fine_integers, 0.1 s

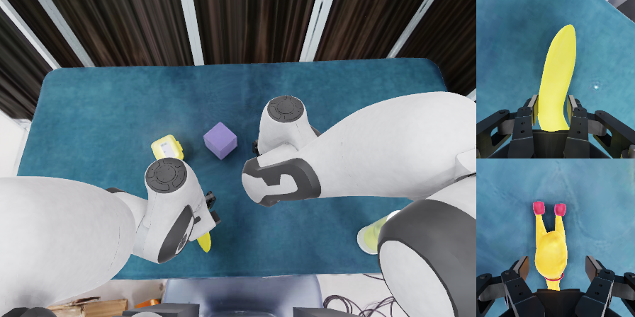R 447 -56 37, 0 0 -100, -75 -66 0, 70. L 307 148 52, 0 0 -100, -56 83 -1, 35. Camera 135 20 860, 39 2 -92, 3 -100 -1
44740,-5570,3696,28634,-12900,-74,7031,30660,14780,5228,-9216,30015,-83,3506

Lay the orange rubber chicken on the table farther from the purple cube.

45333,-5121,2635,28582,-13021,-77,3040,30778,14706,3923,-9211,30006,-89,2
